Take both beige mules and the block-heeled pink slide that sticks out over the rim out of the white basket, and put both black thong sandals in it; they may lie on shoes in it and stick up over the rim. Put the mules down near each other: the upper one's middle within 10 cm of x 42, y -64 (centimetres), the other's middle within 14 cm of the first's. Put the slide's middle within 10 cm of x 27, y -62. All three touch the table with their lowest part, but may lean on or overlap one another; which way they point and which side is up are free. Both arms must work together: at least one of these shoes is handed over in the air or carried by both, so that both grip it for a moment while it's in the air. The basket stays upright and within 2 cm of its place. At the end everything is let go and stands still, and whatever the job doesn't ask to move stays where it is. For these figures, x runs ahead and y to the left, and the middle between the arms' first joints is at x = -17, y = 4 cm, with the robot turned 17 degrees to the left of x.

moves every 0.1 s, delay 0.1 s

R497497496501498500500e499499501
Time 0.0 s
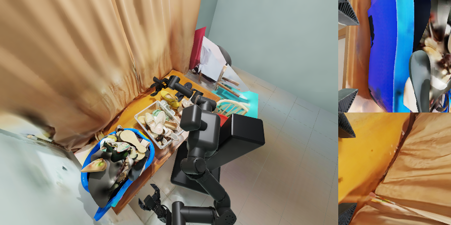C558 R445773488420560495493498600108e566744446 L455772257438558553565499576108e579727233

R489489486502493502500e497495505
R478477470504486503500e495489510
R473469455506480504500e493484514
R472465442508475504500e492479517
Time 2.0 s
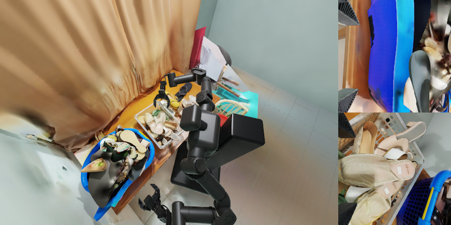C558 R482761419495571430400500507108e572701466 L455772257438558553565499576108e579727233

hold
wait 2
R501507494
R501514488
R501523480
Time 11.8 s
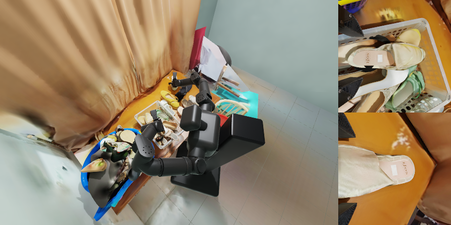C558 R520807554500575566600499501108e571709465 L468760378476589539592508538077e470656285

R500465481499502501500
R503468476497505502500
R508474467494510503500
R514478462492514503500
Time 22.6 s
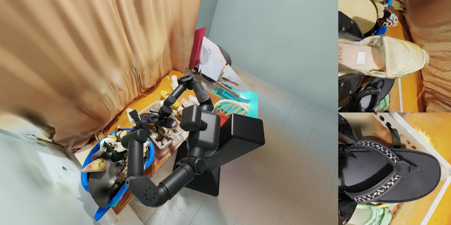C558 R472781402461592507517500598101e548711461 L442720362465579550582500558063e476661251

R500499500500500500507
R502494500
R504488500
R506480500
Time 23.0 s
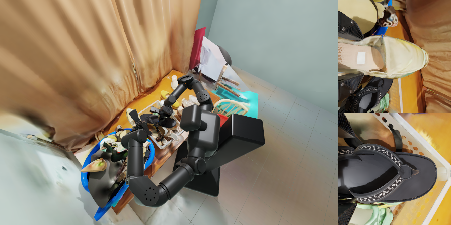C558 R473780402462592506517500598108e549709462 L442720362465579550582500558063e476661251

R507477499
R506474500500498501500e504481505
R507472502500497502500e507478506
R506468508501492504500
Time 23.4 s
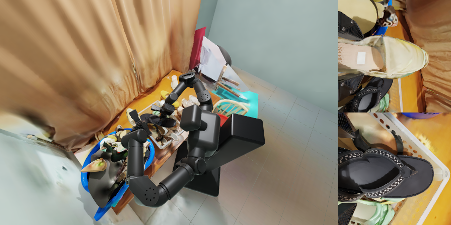C558 R477770402461592505515501599108e553704464 L442720362465579550582500558063e476661251

R507467510500488504500
R504462517500485506500 L501502502500501500490
R504460520500481508500 L502503505500503500490
R503459523500481508500 L506508512500508500490
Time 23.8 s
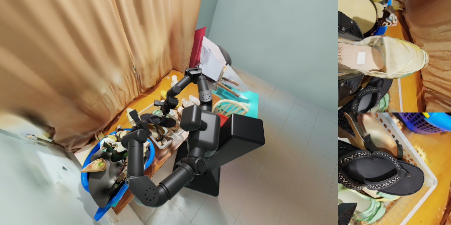C558 R481757405456590493490503599108e564695466 L442720362465578551583500556063e475662251

R502460525501482508500 L509512518500512500490
R501463526500481508500 L513517525501517500490
R502466526499481508500 L514519530501520500490
R501471528498482507500 L516522531500521499490
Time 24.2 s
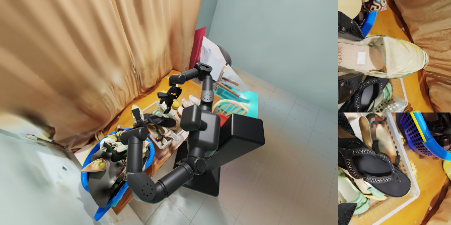C558 R483743414452585477460502592108e578688466 L446725372478577559594500535063e472664257

R501475527498481507500 L516522532500522500490
R502479527497480506500 L517523530500521500490
R504485519498485504500e526498493 L511515516500512499490
R506486521498483504500e525499493 L511515516499512499490
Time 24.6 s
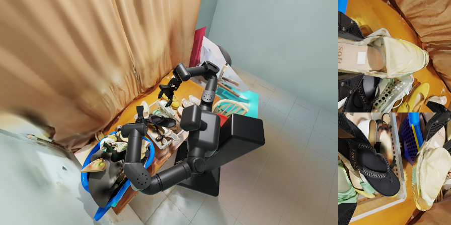C558 R483735422453580463440502580108e589686464 L452733383494577563600500508063e467667266

R504486522497482505500 L513519523499517500490
R504488524496483504500 L519525526498520500490
R503491521496486503500 L518527524497520500490
R502493518497489503500 L518527523497519500490
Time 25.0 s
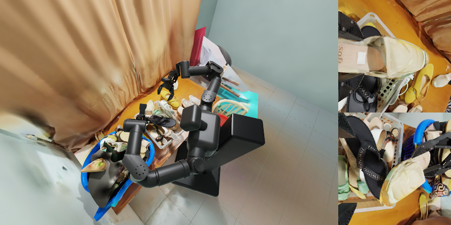C558 R484729430459574447421500561108e595686463 L457740393511579561598502480062e464670276

R501497510498494501500 L517526522497518501490
R500501505 L516526521497518500490
L514522519498515500490
L511519515498512500490
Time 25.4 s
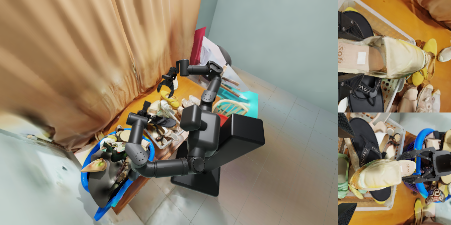C558 R484728433461573444418500557108e595686463 L463749401524581554590502456062e463673287

L507511507499507500490
L503505502
L501502500
L501502500
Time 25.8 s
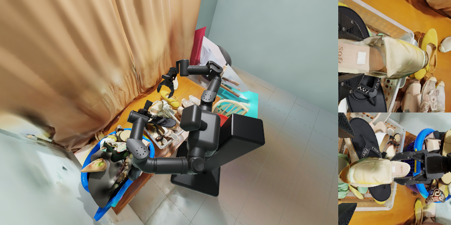C558 R484728433462573444418500557108e595686463 L464751403527581552587502451062e463674292

L501502500
L501502500
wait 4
R497507495501500501500
R494515490
R493524483502500501500
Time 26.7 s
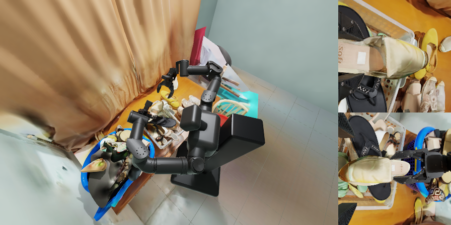C558 R483731431460573445418499557108e594686463 L465752403527581551587502451062e463674292

R491528480502500502500
R491530477
R490530477501500500500
R489527479
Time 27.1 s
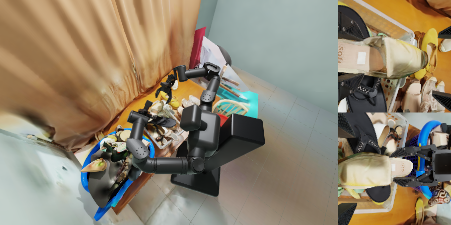C558 R478743424458574447419494558108e591688464 L465752403527581551587502451062e463674292

R490524480
R492520485
R494516487
R495511491
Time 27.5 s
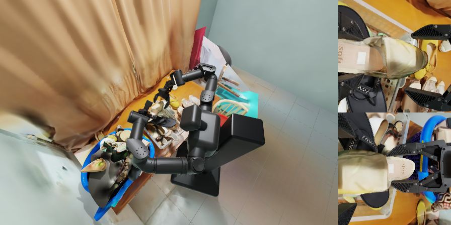C558 R474751418458574447418495558108e585689466 L465752403527581551587502451062e463674292

R497507494
R499503498
R499502499
R499501500500500501460
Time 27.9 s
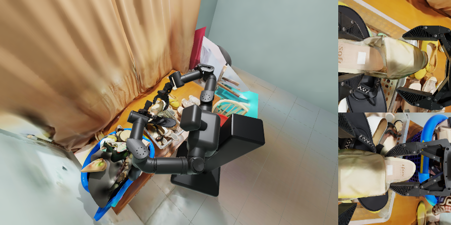C558 R473752416458574447418495557108e583690466 L465752403527581551587502451062e463674292

R499501500500500501460
R499501501500501500460
R500501500500501500460
R500501500500501500460 L501498501
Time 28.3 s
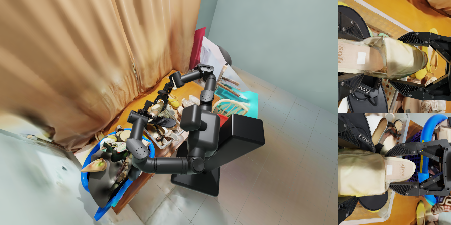C558 R473753416458574447418494557082e583690466 L464752403527582551587502451062e463675292

R500500500500500500460 L501498501
R501500500500500500460 L502499501
L502499501
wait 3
L500498500500500500533
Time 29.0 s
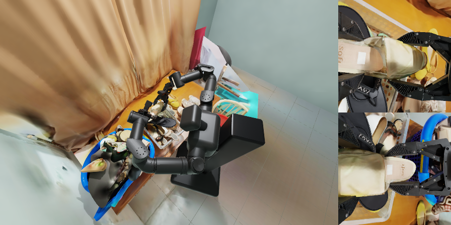C558 R473753416458574447418494557082e583690466 L464752403527581551587502451062e463674292

L500498499500500500533
L500499499500500500529
L497503497499499500513
R499499502500501500490 L494496493
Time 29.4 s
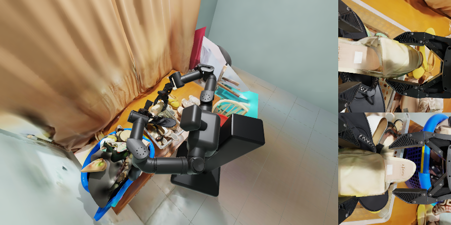C558 R473753416458574447418495557082e584690466 L466751404528581552587502450094e463674291

R500499504 L491490488
R503499514499507500490 L489481485
R505499523499512500490 L489477483
R509501536499517499490 L486473480500498501500
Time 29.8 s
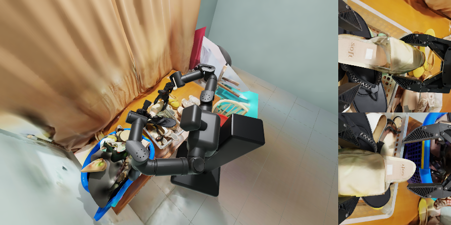C558 R474753421453573451424495565082e588689465 L463744399528581552587501451094e464670286

R512501544499521499490 L485472477500497500500
R514502552499525499490 L482471474501495500500
R514501552498525499490 L481470473502493500500
R513503553498525499490 L480469470502492499500e506495466
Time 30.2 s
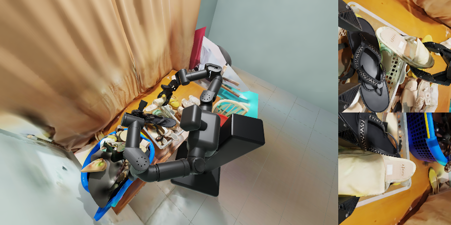C558 R479754440440573467450498587082e599686461 L457731389525580555590501456094e466665276

R511504555499526499490 L479469469502491499500e507496466
R510509557499527499490 L479469469503491499500
R507512558500527500490 L480468469503491499500
R506517559500528500490 L480470469502491499500
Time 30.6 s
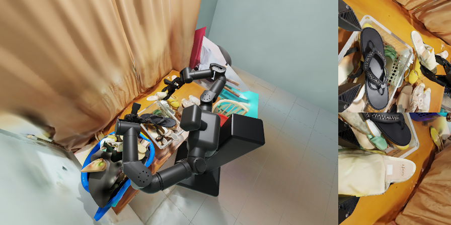C558 R482758464433574492487500599082e604685459 L450718377520577561595501468094e470663263

R505518558500528501490 L481471470502492499500
R505520558500528500490 L484475475502493499500
R505520556499527500490 L485480480502493499500
R504520554499527500490 L491490489501496499500
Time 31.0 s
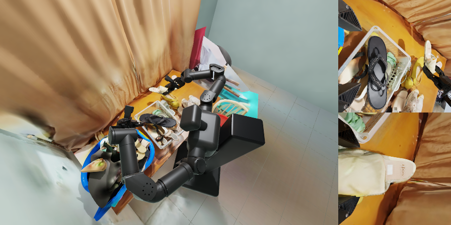C558 R484766488435573520529500596082e602687460 L444708367515574565597500477094e474662255

R505521553500528500490 L496498495
R505523545500528500490 L499502498
R505524540500527500490 L498502498
R505524533500527500490 L498502498
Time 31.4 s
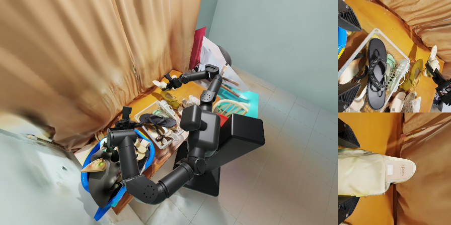C558 R486774508449573545566500575082e594691463 L443706366515574566597500478094e474661253

R505524530500527500490 L498502498
R505525528500527500490 L498501498
R505525529500527500490 L499501498
R505524528500527500490
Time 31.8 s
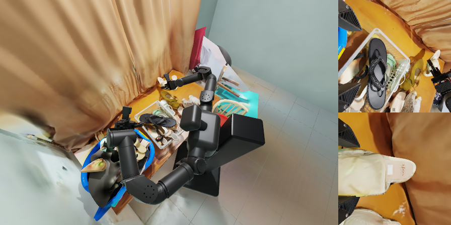C558 R489784521471573562591501542082e580696466 L443707366515574566598500478094e474661253

R505524528500527499490
R505524528500527499490
R504523529501526500490
R503525526501522500490
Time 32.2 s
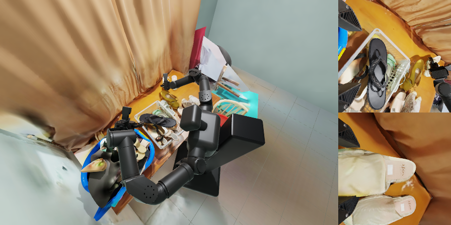C558 R492794533498574568600500503082e563704465 L443707365515574566598500478094e475661253

R502526523501518500490
R501527517501512500490
R499528513501506500490
R499526508
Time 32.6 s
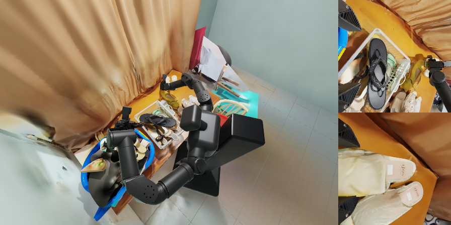C558 R493805540511573567599500484082e548713461 L443707365515574565598500478094e475661253

R500522505
R500515503
R500511501
R499505501
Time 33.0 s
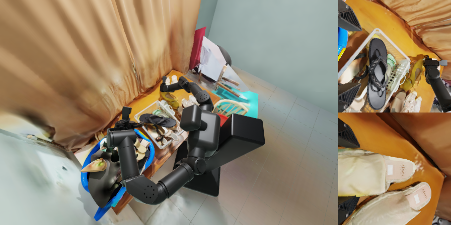C558 R493812541511573567599499484082e543718457 L443707365515574566598500478094e475661253

hold
R499499501
hold
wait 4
R500499500500500500514
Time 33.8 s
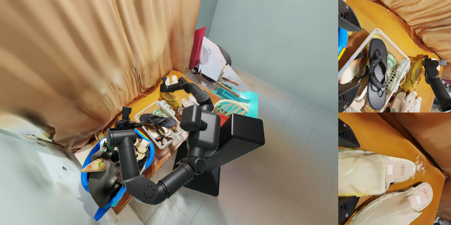C558 R493813541511573567599500484082e542719456 L443707365515574566598500478094e475661253

R500498500500500500514
R500499500500500500511
R500499500500500500505
R499491495
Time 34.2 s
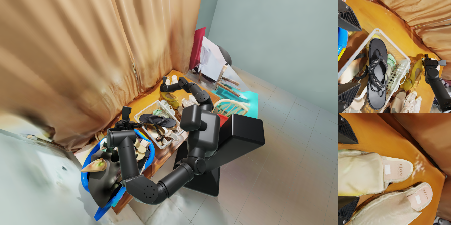C558 R492813541511573567599500484094e543718457 L443707365515574566598500478094e475661253

R498483491
R496475488
R495470485
R494467480500495501500
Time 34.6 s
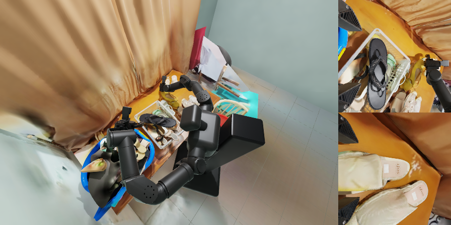C558 R492803536512573567599499484094e550712461 L443707365515574566598500478094e475661253

R494467476499490501500
R497470471499483501500
R497471468500477500500
R499474463499473499500
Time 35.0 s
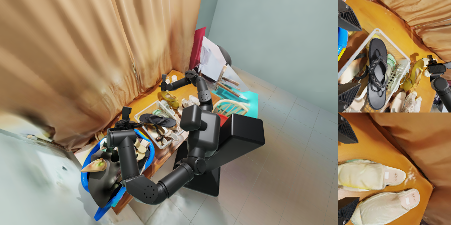C558 R490790525495573569600500507094e565703465 L443707365515574566598500478094e475661253

R498474462499470500500
R500473462499470500500
R501473462499471500500
R498471463500471501500
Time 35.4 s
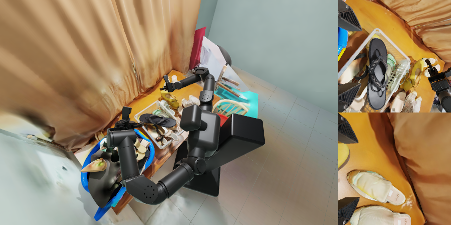C558 R489780509466574559587500550094e585694465 L443707365515574566598500478094e475661253

R499471464500471500500
R499471464500471500500
R498470464500471501500
R499471463500471501500
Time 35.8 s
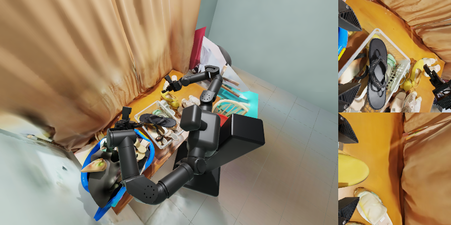C558 R488769493444574538556500583094e600688461 L443707365515574566598500478094e475661253

R499471463501471500500
R499475461501471500500
R497477458500471501500
R498482454500472500500
